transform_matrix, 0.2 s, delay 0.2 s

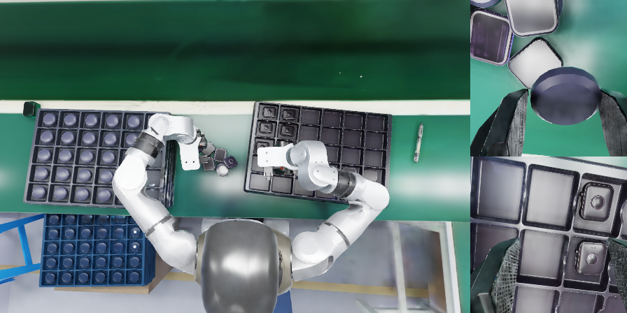R 229 -84 130, 5 34 -94, 100 5 7, 52. L 269 155 80, -9 -4 -100, -11 99 -3, 40. Camera 141 -2 838, 13 5 -99, 2 -100 -4
right matrix: -0.068 0.997 0.049 0.229 0.938 0.047 0.342 -0.084 0.339 0.069 -0.938 0.130; gripper: 0.052
left matrix: -0.990 -0.105 -0.093 0.269 -0.102 0.994 -0.036 0.155 0.096 -0.026 -0.995 0.080; gripper: 0.040

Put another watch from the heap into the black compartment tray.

right matrix: -0.241 0.968 -0.063 0.228 0.947 0.249 0.205 0.026 0.214 -0.010 -0.977 0.098
left matrix: -0.877 -0.475 0.072 0.285 -0.473 0.880 0.053 0.255 -0.089 0.012 -0.996 0.133; gripper: 0.033
